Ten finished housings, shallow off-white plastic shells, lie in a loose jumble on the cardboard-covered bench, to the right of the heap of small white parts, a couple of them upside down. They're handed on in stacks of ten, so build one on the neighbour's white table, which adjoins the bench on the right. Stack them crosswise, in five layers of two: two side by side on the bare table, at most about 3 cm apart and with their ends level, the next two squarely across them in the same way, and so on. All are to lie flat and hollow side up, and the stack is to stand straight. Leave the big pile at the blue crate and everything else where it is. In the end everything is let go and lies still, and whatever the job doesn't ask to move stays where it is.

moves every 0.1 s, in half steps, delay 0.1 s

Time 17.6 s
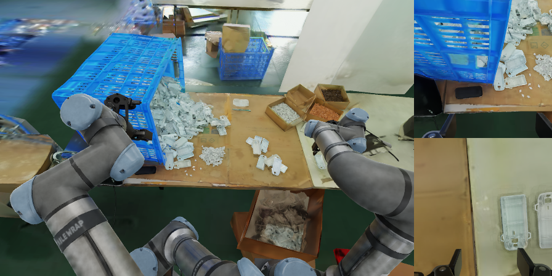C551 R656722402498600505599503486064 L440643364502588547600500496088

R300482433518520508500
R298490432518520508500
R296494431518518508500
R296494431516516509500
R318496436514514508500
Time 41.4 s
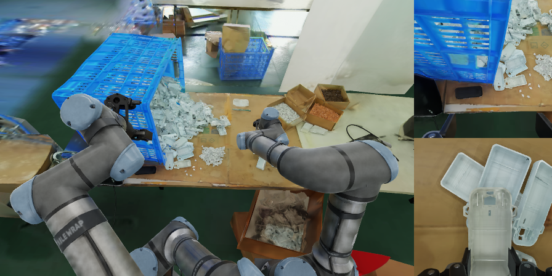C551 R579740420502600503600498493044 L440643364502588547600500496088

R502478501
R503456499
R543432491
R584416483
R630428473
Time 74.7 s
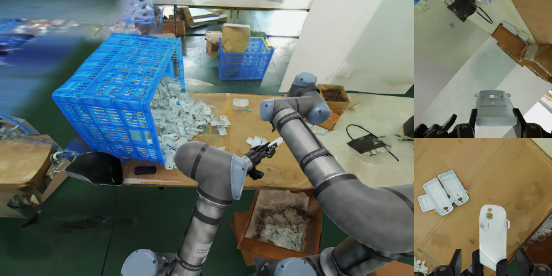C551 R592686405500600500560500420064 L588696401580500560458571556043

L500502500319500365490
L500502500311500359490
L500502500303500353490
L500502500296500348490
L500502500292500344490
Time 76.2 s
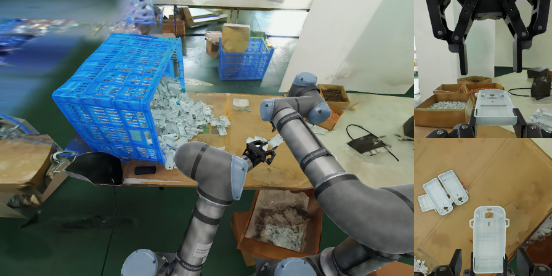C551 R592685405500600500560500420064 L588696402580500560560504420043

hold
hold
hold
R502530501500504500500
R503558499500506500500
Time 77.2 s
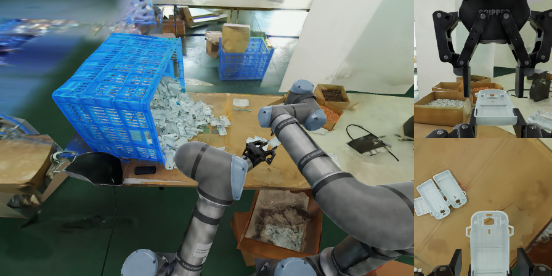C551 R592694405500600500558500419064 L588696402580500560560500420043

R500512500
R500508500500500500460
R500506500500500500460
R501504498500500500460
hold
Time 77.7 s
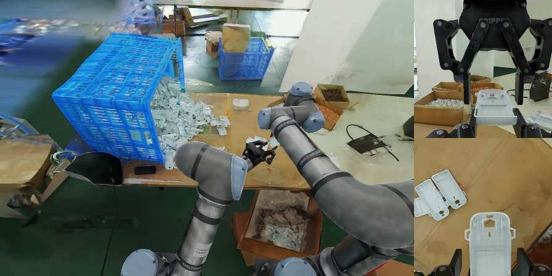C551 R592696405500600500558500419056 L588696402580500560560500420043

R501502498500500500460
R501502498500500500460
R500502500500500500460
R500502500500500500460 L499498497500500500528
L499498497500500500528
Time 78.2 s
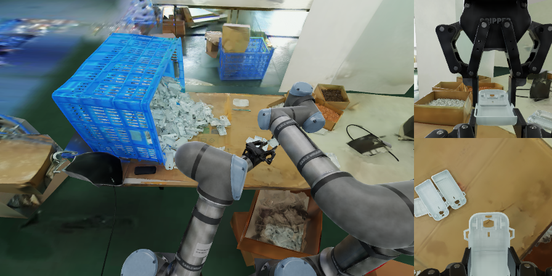C551 R592696405500600500558500419043 L588697402580500560560500420043

R518502513 L473498477500500500528
R538502528 L446498458500500500528
R591510543500504500490 L408496437500500500527
R633520551498508499490 L377496428500500500511
R669534543498520499490 L353492426
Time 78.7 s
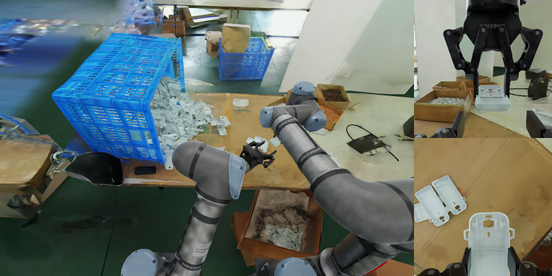C551 R597696407500600500558500418043 L582697398580500560560500420071

R693544534498528499490 L341490429
R707552522499540497490 L330486439
R713558514501548498490 L324484448
R717560509501556498490 L320482457
R716562507501560498490 L317480464
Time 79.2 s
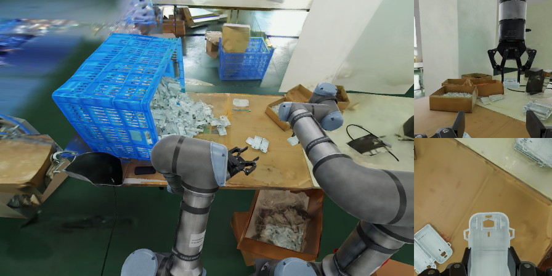C551 R625702412500600500544500410043 L559695388580500560560500420071

R717564505501562498490 L317478469
R718564503499562497490 L316478471
R713576503499560497490 L332480473
R707586503501556498490 L349482476
R676606502501548498490 L392486482
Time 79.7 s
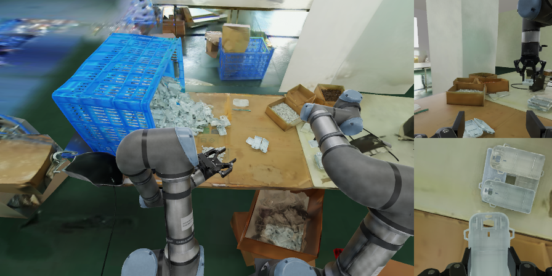C551 R657712414501600500514500401043 L532692383580500560560500420071

R647622500501540498490 L431490489
R601616499500526500490 L461494494
R564604500500516500490 L479496497
R535574500500508500490 L489498500
R517548501 L496500500
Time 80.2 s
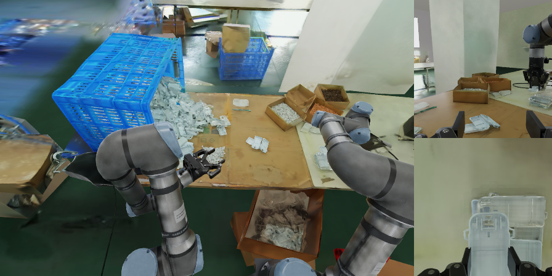C551 R677728414502600500496500400044 L521691382580500560560500420071

R507528499
R503516499
R501510498
R499506497
R499504497
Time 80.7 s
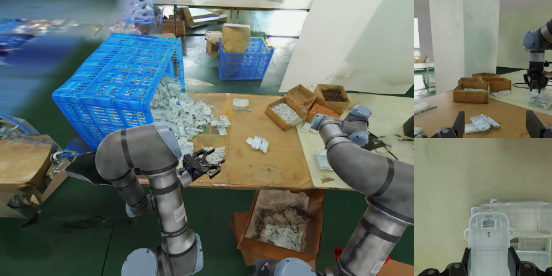C551 R679732414502600500495500400044 L521691382580500560560500420071

R499504497
R499504497
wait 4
R500510500
R500520500
R500522500
R500522500
R500516500
R500510500
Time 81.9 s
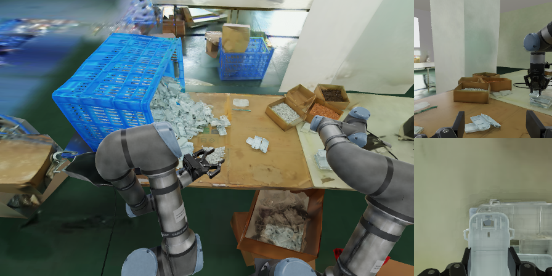C551 R679734414502600500495500400043 L521691382580500560560500420071

R500504500500500500514
R500502500500500500510
R500478500500500500510
R500454500500500500510
R467418505501488503517
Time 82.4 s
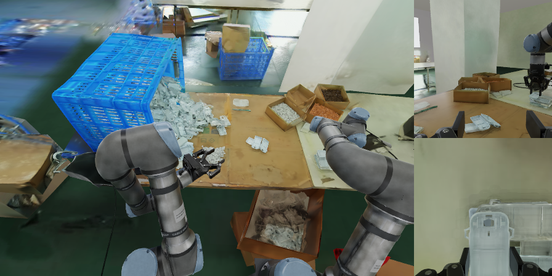C551 R679735414502600500495500400047 L521691382580500560560500420071

R435386513502476505510
R385394521505454509511
R345410527507436514511
R316438530511420516500
R298464530512408518500
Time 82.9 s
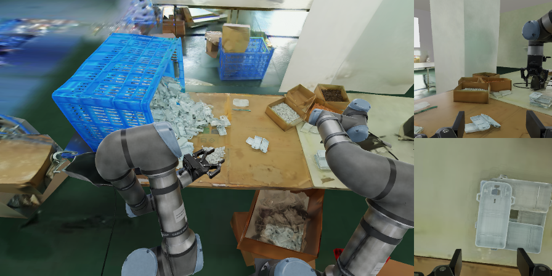C551 R667722416499600501510501401064 L521691382580500560560500420071

R289478531516400518500
R284486533518394519500
R282490532522392519500
R282492532525394518500
R283494530526400516500
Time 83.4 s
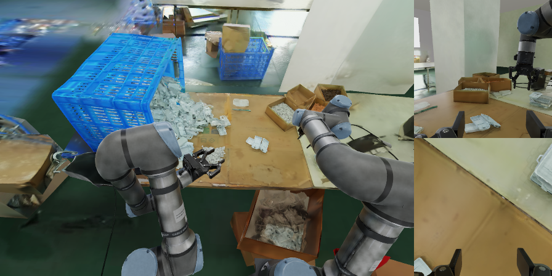C551 R636719420487599505557512419064 L521691382580500560560500420071

R283494530527406514500
R303494528524422511500
R325494525520438509500
R374494518513458506500
R418494512509474504500
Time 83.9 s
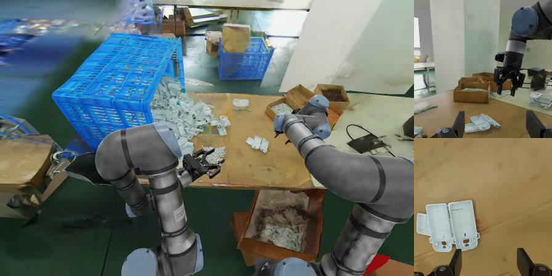C551 R606719425477597509585524454064 L521691382580500560560500420071

R454494506504486502500
R477494503502492501500
R488494501
R493494501
R495494502
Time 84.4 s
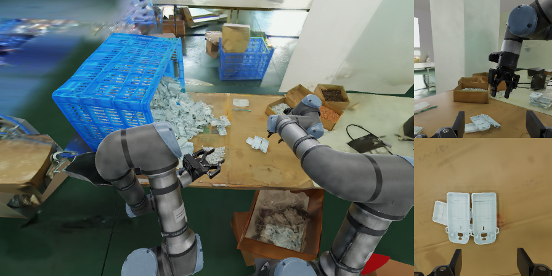C551 R599719426475596509588526461064 L521691382580500560560500420071

R495494502
R497494503
R497496501
R499496502
R499496502
R499496502
R499496502
R500496500
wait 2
R500530515508502512500
R501564531514502524500
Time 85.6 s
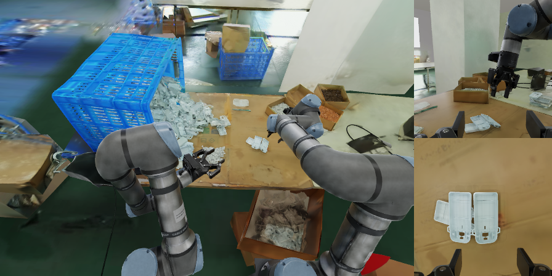C551 R598719426475596509589527462064 L521691382580500560560500420071

R493606545518502532500
R484636550520502538500
R477630542516500529500
R472616533511500520500
R475588522506500511500
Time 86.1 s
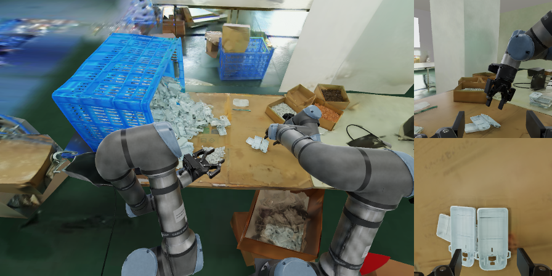C551 R596732432461591517583542464064 L521691382580500560560500420071

R479566513502500505500
R486542507
R490526502
R496516500
R496510498
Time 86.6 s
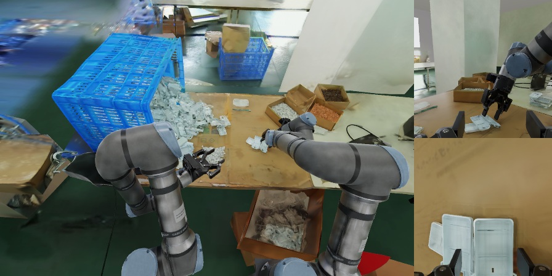C551 R594741435458589519582546465064 L521691382580500560560500420071

R498508499500500500460
R498506499500500500460
R498506499500500500460
R499504497
R501504498500500500460
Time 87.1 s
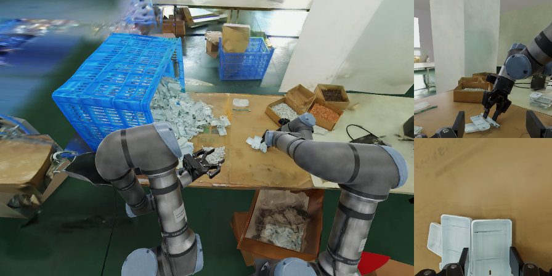C551 R593742435458589519582546466042 L521691382580500560560500420071

R502502496500500500464
R504500491498500499467
R505500489498500499471
R506502487498500499475
R506504487498500499478
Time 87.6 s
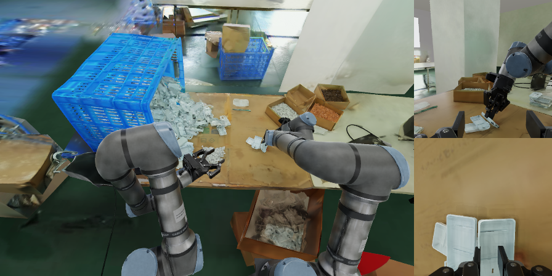C551 R593740435458588520582547466021 L521691382580500560560500420071

R505506489496500500480
R505508489496502500482
R502510490496502500484
R504504495496502500484
R504504495496502500484
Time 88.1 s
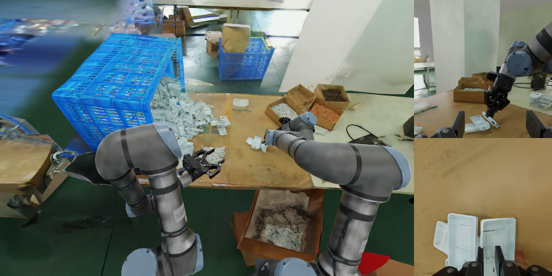C551 R593739435458588520582547466016 L521691382580500560560500420071

R504504495496500498540
R504504495498500499540
R504488495498500499540
R504470495498500499540
R502428495495500491537
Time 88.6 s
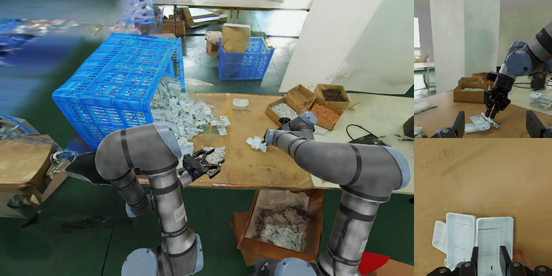C551 R593739434458589519582546465035 L521691382580500560560500420071

R505388494491500481522
R505360478483500464509
R506344461475500447509
R507368440475500447500
R507394424478500451500
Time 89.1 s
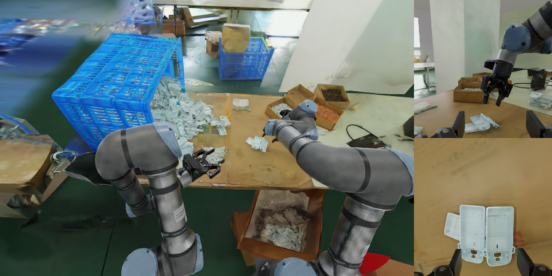C551 R594727433466593515586537463064 L521691382580500560560500420071

R506430437485500465500
R504458456490500478500
R503478473494500489500
R502488486498500495500
R501494492
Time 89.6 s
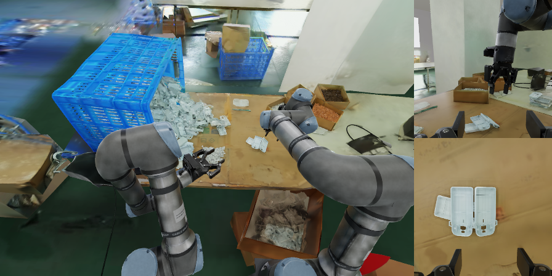C551 R595714424486599505591515461064 L521691382580500560560500420071

R502496496
hold
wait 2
R511536516509502519500
R521574531519502541500
R520620548530504566500
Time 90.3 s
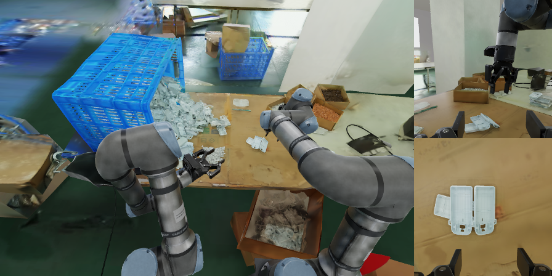C551 R595714424486599506591515461064 L521691382580500560560500420071

R517656560537504584500
R500650555531504568500
R484634545522502549500
R478600530514502528500
R477574518507500514500
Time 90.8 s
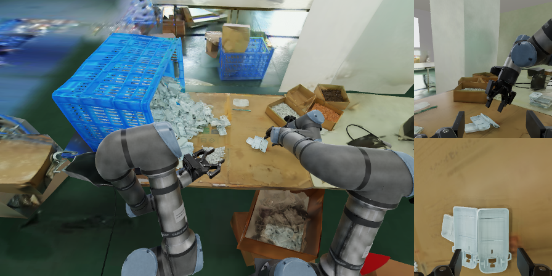C551 R596734433454586521579551464064 L521691382580500560560500420071

R483548510503500508500
R489530504
R493518501
R496510500
R498506499500500500460
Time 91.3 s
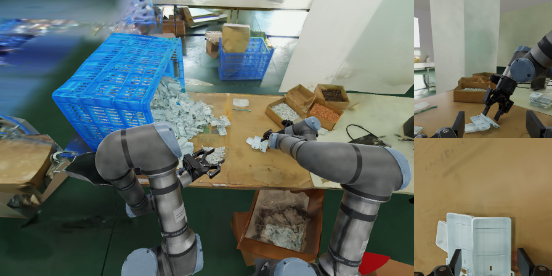C551 R593741434450583523576555466064 L521691382580500560560500420071

R498504499500500500460
R500504500498500499460
hold
R500502500498500499460
R501502498498500499465
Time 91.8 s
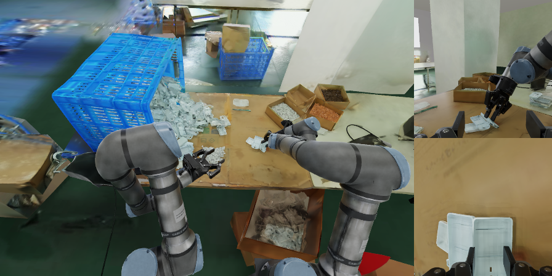C551 R593741435449583523576556466035 L521691382580500560560500420071

R501498492498502499469
R500496489498502499473
R503496488497502497477
R503498488497502497480
R502496490496500498484
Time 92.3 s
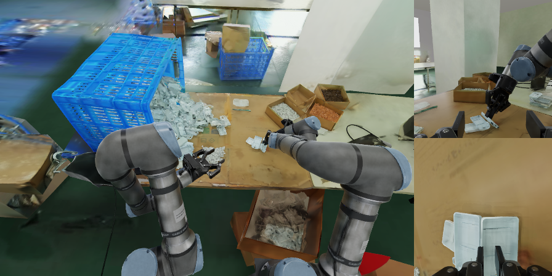C551 R592739435449583524575556466015 L521691382580500560560500420071

R504498491496500498486
R504500491496500498488
R503498493496500498490
R503500493496500498490
R502500495496500498491
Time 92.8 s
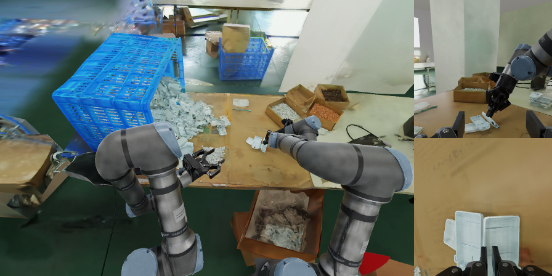C551 R592738434449583524576556466009 L521691382580500560560500420071

R502502495
R504502495
R504502495
R504502495
R504502495498500499523
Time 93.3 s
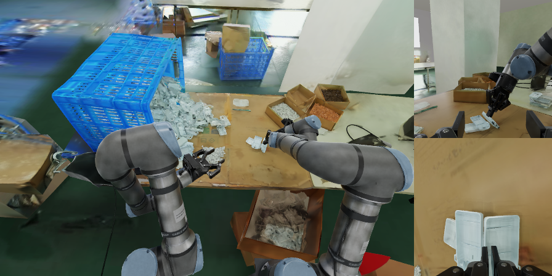C551 R592738434449583523576556466007 L521691382580500560560500420071

R504500495498500499523
R507474494499500497540
R508450492499500497540
R500428500512462473540
R492416503523426449534
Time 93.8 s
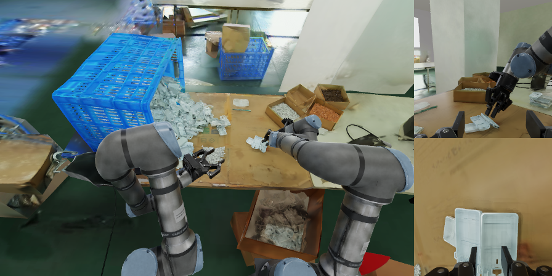C551 R593736433450584522576555466037 L521691382580500560560500420071

R479424508527388429520
R469432510528362418517
R461444513520344415506
R456450515511336417500
R451458517502346426500
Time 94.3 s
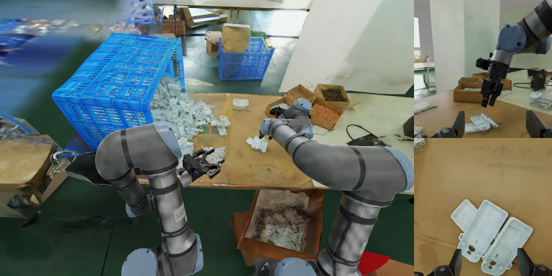C551 R589727435472595511594526520064 L521691382580500560560500420071

R448462518495358437500
R461470513494398456500
R474482508493432471500
R487488505494462484500
R495492502497482492500
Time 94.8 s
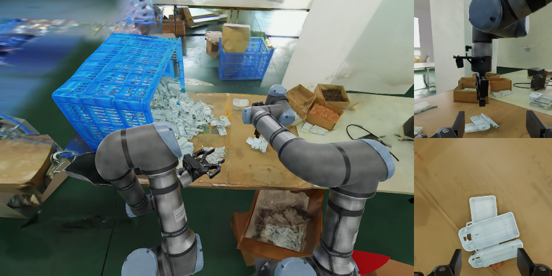C551 R583722437498600500566501575064 L521691382580500560560500420071

R497496501498492495500
hold
hold
hold
hold
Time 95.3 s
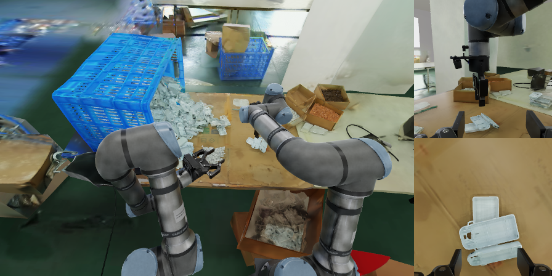C551 R582722437501600499562500578064 L521691382580500560560500420071

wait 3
R480526515
R458552531501498503500
R442592542
R430622548
R444624536
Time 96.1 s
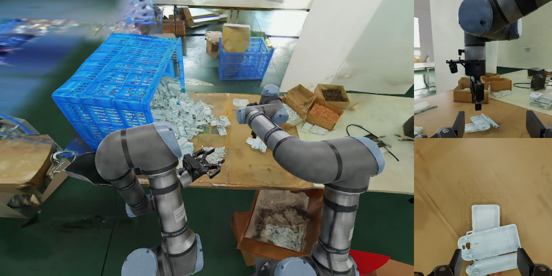C551 R578727440501600499562500579064 L521691382580500560560500420071

R461616524
R478590514
R489570506
R495546502
R496528498
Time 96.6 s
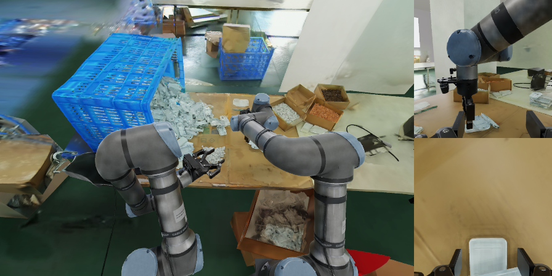C551 R573742444500600500561500579064 L521691382580500560560500420071

R498516499
R498508499
R498506499500500500460
R499506497500500500460
R499504497500500500460
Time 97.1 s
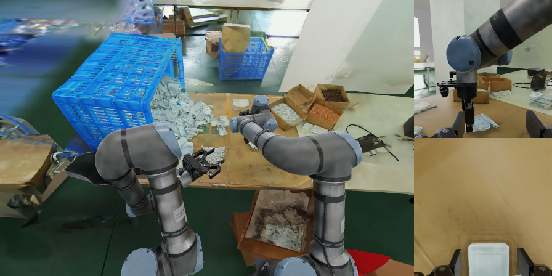C551 R572745444500600500561500579064 L521691382580500560560500420071

R499504497
R501504498500500500460
R501502498500500500460
R501502498500500500460
R501502498500500500460
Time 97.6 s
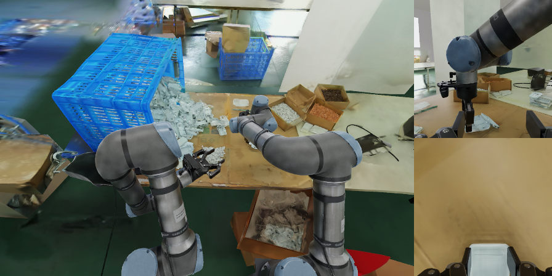C551 R572745444500600500561500579043 L521691382580500560560500420071

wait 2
R491502505
R484502512
R471500520
R461502529
R455502532
R453502536
